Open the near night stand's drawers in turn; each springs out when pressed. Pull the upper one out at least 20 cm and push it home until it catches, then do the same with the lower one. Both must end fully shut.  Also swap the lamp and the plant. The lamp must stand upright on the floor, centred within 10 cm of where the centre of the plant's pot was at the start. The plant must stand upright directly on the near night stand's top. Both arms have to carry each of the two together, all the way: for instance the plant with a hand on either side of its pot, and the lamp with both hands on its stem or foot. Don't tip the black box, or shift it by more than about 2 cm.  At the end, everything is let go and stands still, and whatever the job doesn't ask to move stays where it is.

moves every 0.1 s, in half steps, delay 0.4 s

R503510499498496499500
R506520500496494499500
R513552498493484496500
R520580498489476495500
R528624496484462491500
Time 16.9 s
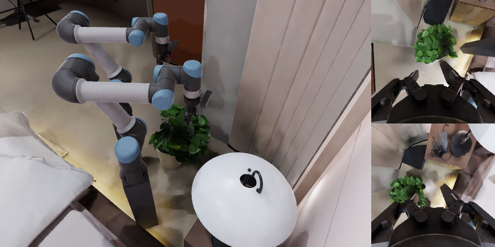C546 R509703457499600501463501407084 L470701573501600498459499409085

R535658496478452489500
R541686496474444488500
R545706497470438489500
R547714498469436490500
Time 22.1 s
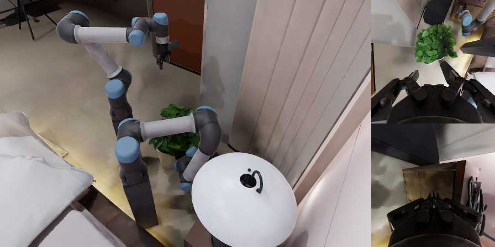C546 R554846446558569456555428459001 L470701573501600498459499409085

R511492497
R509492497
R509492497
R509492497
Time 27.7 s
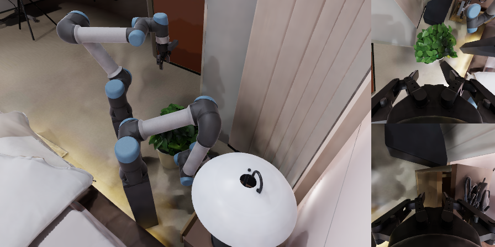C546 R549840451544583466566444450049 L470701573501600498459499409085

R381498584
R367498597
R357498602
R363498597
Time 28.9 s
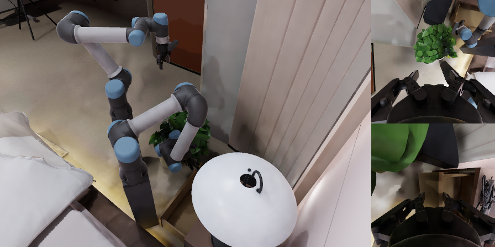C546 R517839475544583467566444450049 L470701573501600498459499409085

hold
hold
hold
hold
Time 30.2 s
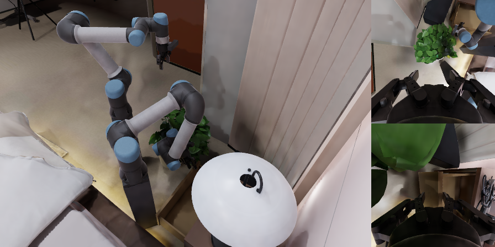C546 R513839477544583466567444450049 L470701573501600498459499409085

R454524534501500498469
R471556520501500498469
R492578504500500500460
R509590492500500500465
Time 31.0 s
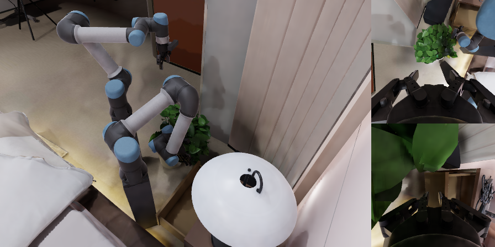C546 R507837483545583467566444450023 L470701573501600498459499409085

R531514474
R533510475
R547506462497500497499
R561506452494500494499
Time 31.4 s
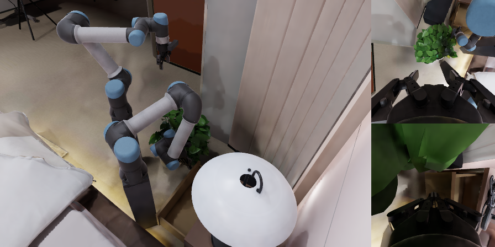C546 R509844481545583467566444450001 L470701573501600498459499409085

R585504435491500489499
R603504419486500483499
R619502407485500481499
R628502400484500478499
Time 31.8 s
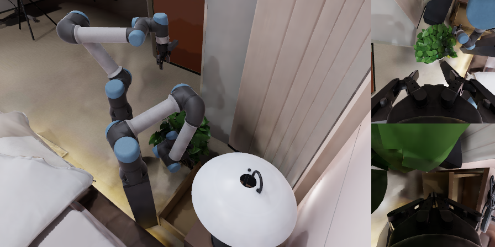C546 R514845477545583466566444450001 L470701573501600498459499409085

R631502396484500478499
R629502396484502478499
R613502407486502483499
R598502420490502486499
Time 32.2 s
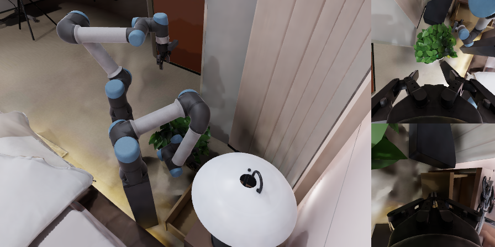C546 R525845469550578463563438453001 L470701573501600498459499409085

R580502431492502491499
R569504442495500494499
R557504451
R549504457
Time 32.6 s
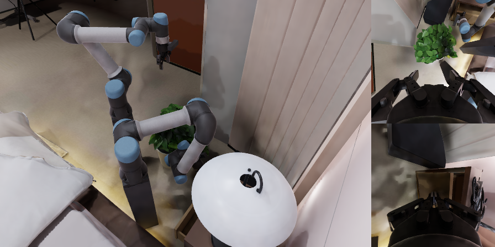C546 R541845458557571458557430457001 L470701573501600498459499409085

R540504464
R535504469
R527504475
R523504480
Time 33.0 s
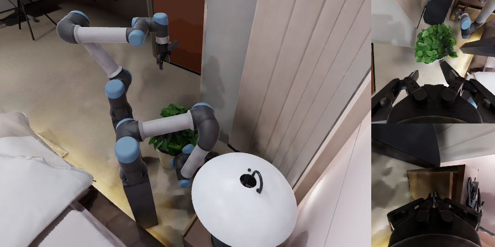C546 R550845451559568456555427459001 L470701573501600498459499409085

R517504485
R514504488
R512502489
R509502490
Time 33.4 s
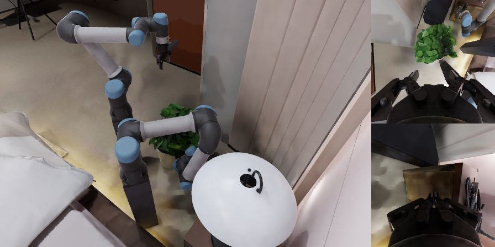C546 R554845447559568456555427459001 L470701573501600498459499409085

R509502492
R506502494
R506502495
R503502497
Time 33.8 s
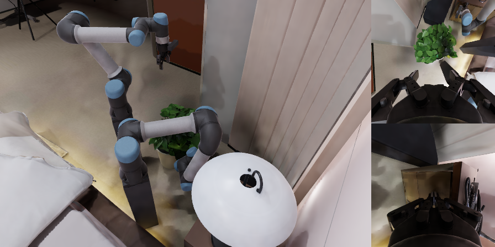C546 R555845446559568456555427459001 L470701573501600498459499409085

R503502497
R503502497
hold
hold
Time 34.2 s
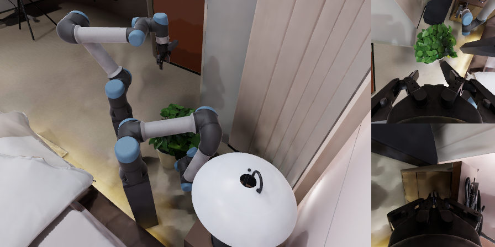C546 R556845445559568456555427459001 L470701573501600498459499409085

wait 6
R494500505
R484500510
R462502528
R438502545
R416518562
R399536573
R417580558
R439620540
R466652521
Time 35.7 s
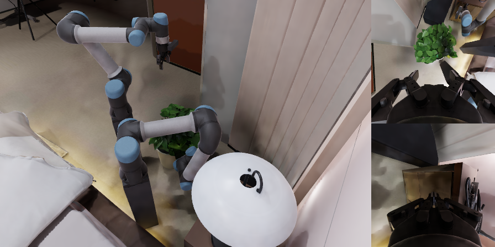C546 R553845448559568456554427459001 L470701573501600498459499409085

R483674507
R492670500
R497660497
R497628497
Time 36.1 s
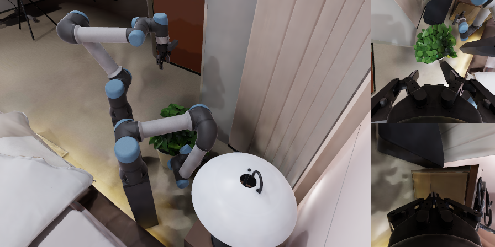C546 R544853455559568456554427459001 L470701573501600498459499409085

R497600497
R495566496
R494542498
R492524498
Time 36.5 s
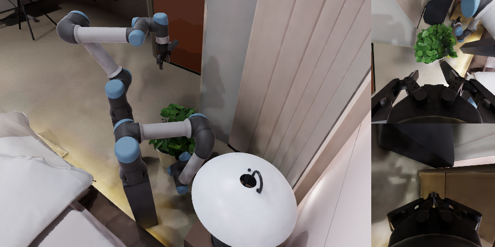C546 R543872456559568456554427459001 L470701573501600498459499409085

R492514498
R492510498
R494508498
R494506498
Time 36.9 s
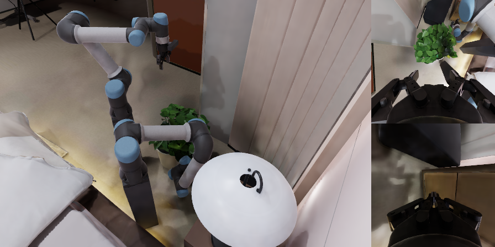C546 R544881456559568456554426459001 L470701573501600498459499409085

R496504499
hold
hold
hold
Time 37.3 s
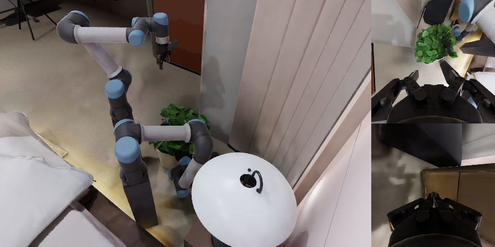C546 R543882455559568456554427459001 L470701573501600498459499409085

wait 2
R508498496
R516498490
R529498482
R540498473
R551498466
R556496461
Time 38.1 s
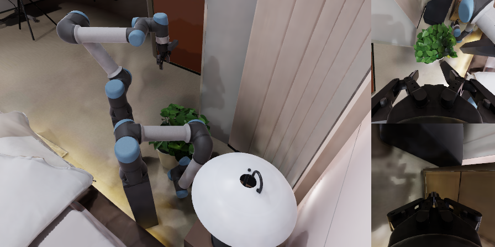C546 R543883455559568456555427459001 L470701573501600498459499409085

R555496465
R552494468
R544494474
R538494478
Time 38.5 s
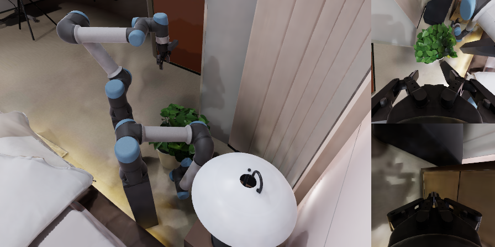C546 R546883452558568456555427459001 L470701573501600498459499409085

R533494483
R528494486
R523494488
R519494491
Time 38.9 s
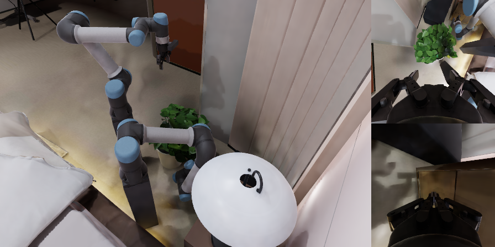C546 R551883448558568456555427459001 L470701573501600498459499409085

R516494495
R516494497
R513494498
R511494499
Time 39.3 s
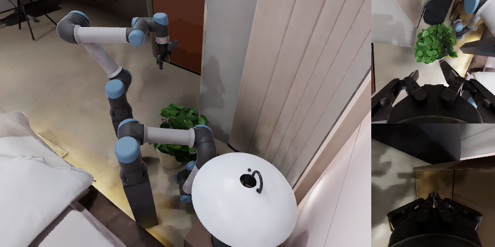C546 R554883446558568456555427459001 L470701573501600498459499409085

R511494499
R511494499
R510494501
R508494500
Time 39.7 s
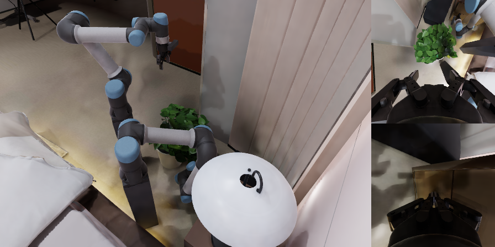C546 R555883445558568456555427459001 L470701573501600498459499409085

R508494500
R506496500
R506496500
R506496502
R504496501
R504496501
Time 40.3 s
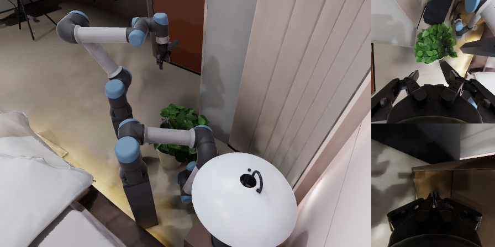C546 R555883445558568456555427459001 L470701573501600498459499409085

R504496501
R504496501
R504496501
R504496501
R504496501
R504496501
R504496501
R471496526500500500514
R438496550500500500506
R406488573501500503518
R382482589505500506518
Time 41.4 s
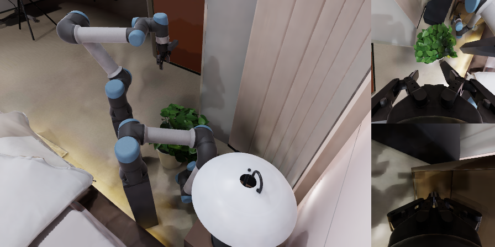C546 R556883445558568456555427459001 L470701573501600498459499409085

R398458573510500514527
R422434555518500522525
R451416531522500530536
R470406516525500535531
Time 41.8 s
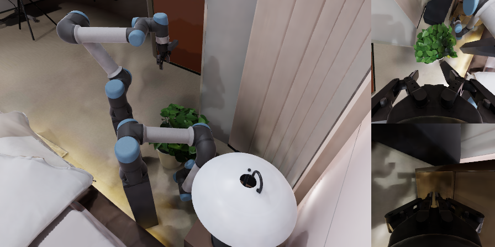C546 R550882450558569456555427459009 L470701573501600498459499409085

R481426507519500527522
R487448502513500519514
R489472501507500511506
R492488500504500508500
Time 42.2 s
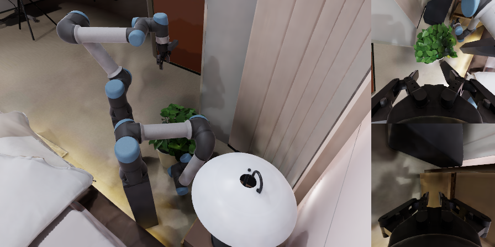C546 R541876457553575461560434455031 L470701573501600498459499409085

R492496500
R492500500
R492502500
R494502498
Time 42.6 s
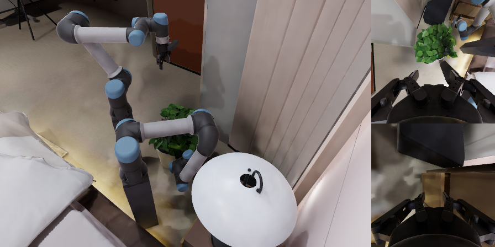C546 R540868458546582466565443451049 L470701573501600498459499409085

hold
hold
hold
hold
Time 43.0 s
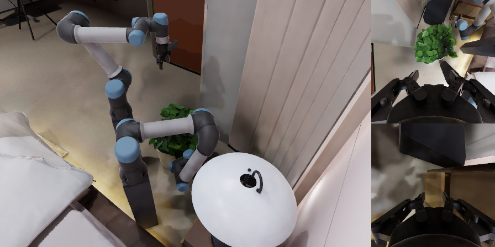C546 R540868458545583467567444450049 L470701573501600498459499409085

R510502495
R519502487
R538504472
R557506459
R559518458
R557530459
R543542469
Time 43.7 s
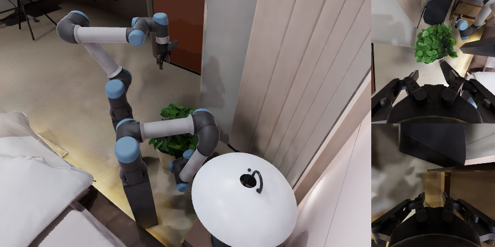C546 R540868457545583467567444450049 L470701573501600498459499409085

R527550479
R517552486
R509552492
R504540495
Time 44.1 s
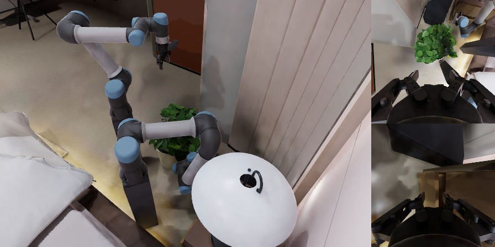C546 R547869452545583467567444450049 L470701573501600498459499409085

R501528498
R498518499
R498512499
R492508504
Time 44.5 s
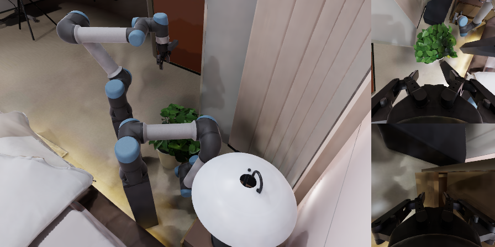C546 R550875450545583467566444450049 L470701573501600498459499409085

R487506508
R478504516
R470502522
R448500538
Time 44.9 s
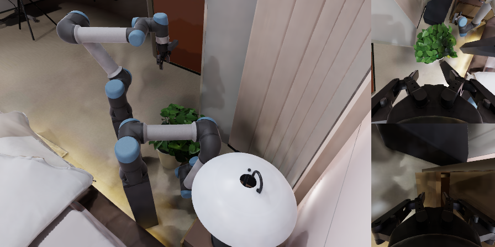C546 R550877450545583467566444450049 L470701573501600498459499409085

R429498551
R402498572
R381496586
R365496598
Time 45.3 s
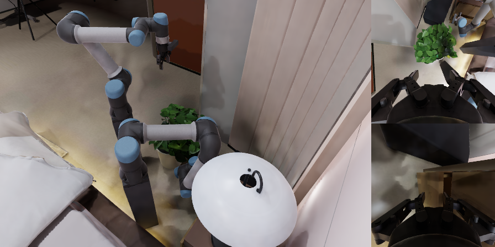C546 R548877451545583467567444450049 L470701573501600498459499409085

R356496604
R362496599
R368496593
R393498575
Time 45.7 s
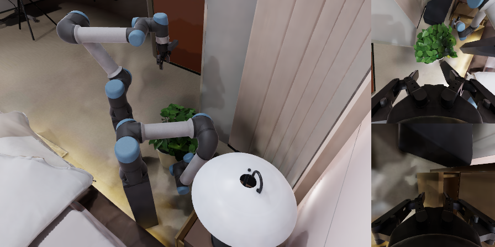C546 R538877459545583467566444450049 L470701573501600498459499409085

R413498559
R444496539
R465496525
R483496514
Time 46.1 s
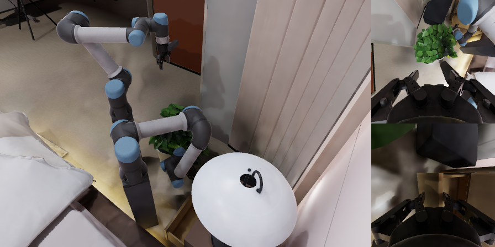C546 R522877471545583467566444450049 L470701573501600498459499409085

R491496508
R496496505
R499496504
R499496502
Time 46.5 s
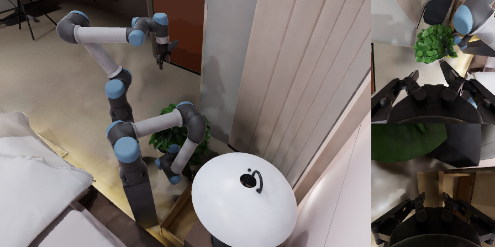C546 R514877476544583467567445450049 L470701573501600498459499409085

hold
hold
hold
hold
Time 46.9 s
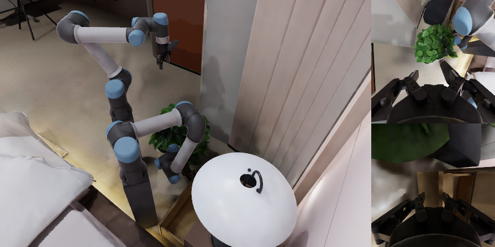C546 R513877477544583467567444450049 L470701573501600498459499409085

hold
R499490502
R499478502
R486454512
R475434519
R456454534500500500487
R438482545500500500487
R451524535500500500469
R470556522500500500469
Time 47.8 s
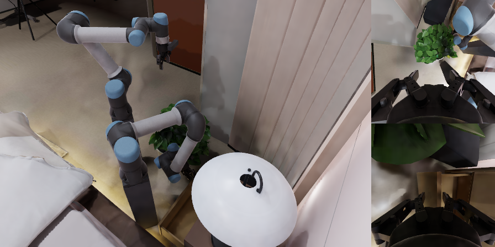C546 R513874478545583467567444450049 L470701573501600498459499409085

R492578504500500500460
R507590492500500500465
R516576482500500500472
R524558476500500500481
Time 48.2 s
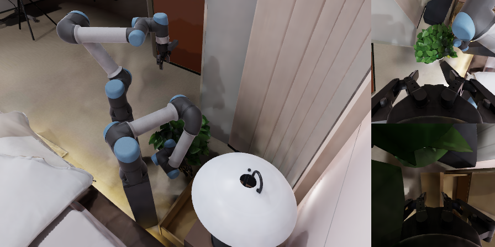C546 R507870482545583467567444450039 L470701573501600498459499409085

R527538473499500502490
R527524473
R528516471
R530510472
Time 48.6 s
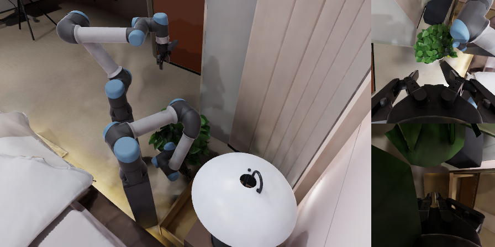C546 R508879482545583467566444450005 L470701573501600498459499409085

R544508461497502497499
R559506451494502492499
R582506433490502486499
R601504418486500483499
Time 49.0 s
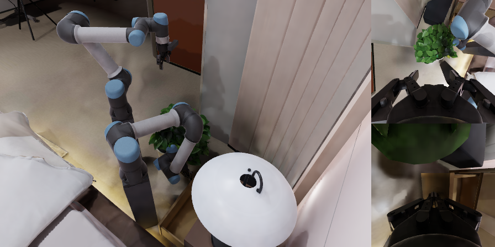C546 R511882480545583467567444450001 L470701573501600498459499409085

R615504406485500481499
R626504399483500480499
R629502396484500478499
R629502396484502478499
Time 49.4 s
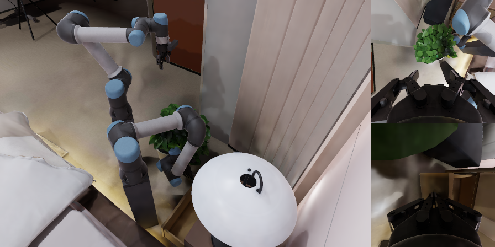C546 R518882474547581465565441451001 L470701573501600498459499409085

R613502406486502483499
R597502417489502488499
R578504430492500491499
R567504441495500496499
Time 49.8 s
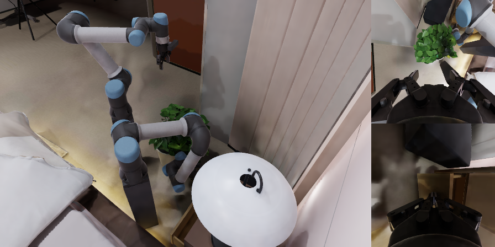C546 R533882464554574460560433455001 L470701573501600498459499409085

R555506450
R547506456
R539506464
R533506468
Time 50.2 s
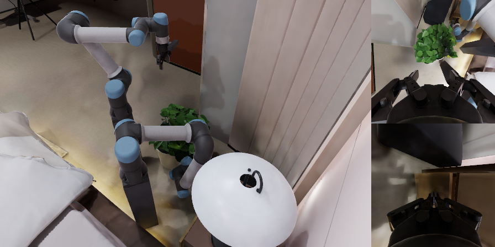C546 R546882454558569457555428459001 L470701573501600498459499409085

R525506474
R519504479
R516504484
R512504487
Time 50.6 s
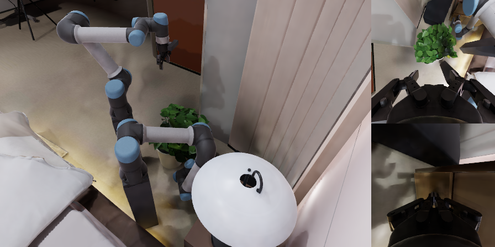C546 R552882449559568456555427459001 L470701573501600498459499409085

R510504488
R509504490
R506502494
R504502495
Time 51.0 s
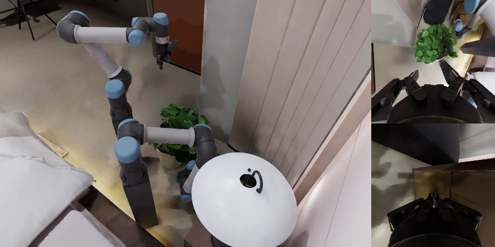C546 R555882446559568456555427459001 L470701573501600498459499409085

R504502495
R503502497
R503502497
R503502497
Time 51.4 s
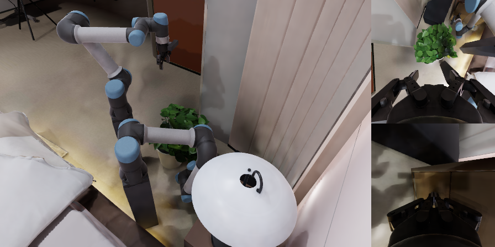C546 R556882446559568456555427459001 L470701573501600498459499409085

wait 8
R495502503
R489502507
R468502521
R449502536
R424496554
R405490569
R404474566
R409460564
R430458549
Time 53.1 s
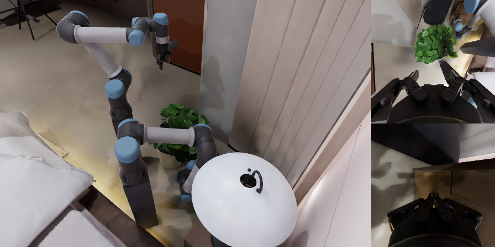C546 R554882448559568456555427459001 L470701573501600498459499409085

R448460538
R467472525
R481482515
R489490509
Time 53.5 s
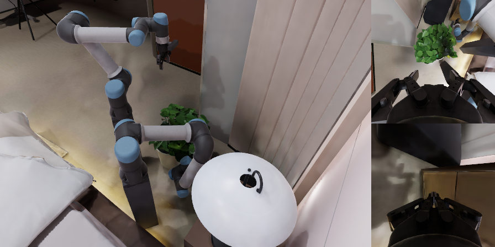C546 R543880455558568456555427459001 L470701573501600498459499409085

R492494504
R495496503
R497498503
hold
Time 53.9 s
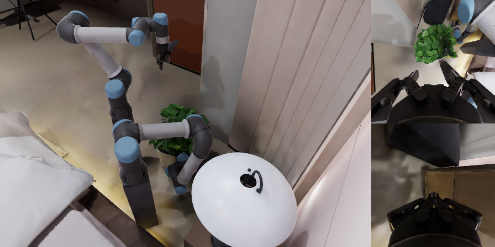C546 R538876459558568456555427459001 L470701573501600498459499409085

hold
hold
hold
hold
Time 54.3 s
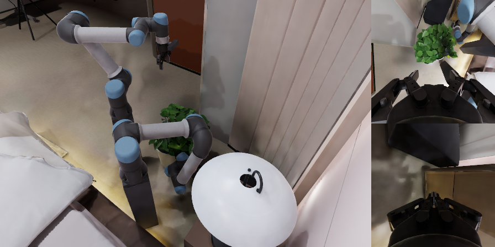C546 R538876459558568456555427459001 L470701573501600498459499409085

hold
R499490496503504499499 L504504493497502501500
R500480492505506497499 L508506488
R499452483510514495499 L520516469491506503500
R500426473515522492499 L532524451486510504500
R500384460520534490499 L547538423479516508500
R498350451525542487499 L561548400474520511500
R499322443528552484499 L569556379469524513500
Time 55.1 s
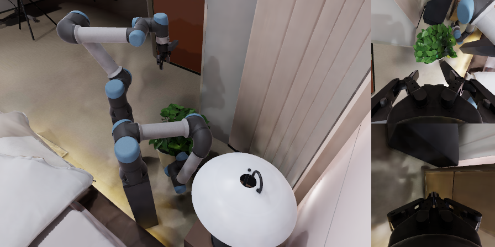C546 R538875459558568456554427458001 L470701573501600498459498409085

R498304441528556484499 L575562368467526513500
R494292437526560483499 L578564359465528512500
R493286437526564485499 L580564353463528511500
R490282438521564486499 L581562349463528511500
